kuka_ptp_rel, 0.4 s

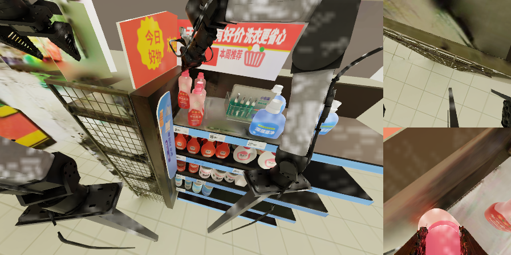R joints 35 111 112 -49 3 3, 435 -19 246, 58 34 -74, 50 -86 0, 27. L joints 11 78 99 -85 5 10, 275 354 303, 46 1 -89, 0 -100 -1, 94. Camera -126 27 367, 75 -13 -65, -12 -99 6

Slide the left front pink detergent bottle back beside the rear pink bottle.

R: PTP_REL {A1 -0.21, A2 -0.59, A3 -3.47, A4 2.59, A5 -0.19, A6 0.12}
R: GRIP(19.1)
